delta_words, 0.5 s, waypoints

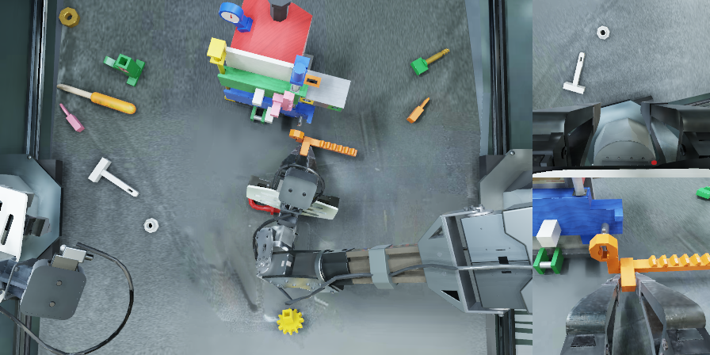R 59 682 99, 24 38 89, 97 -1 -26, 12. L -296 498 -48, 1 100 0, -28 0 -96, 37. Camera 719, -1 100 8, 100 1 0

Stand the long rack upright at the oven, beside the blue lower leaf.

R right 2 down 2 away 6 tipaway 0 close 12 L right 0 tipaway 0 open 1
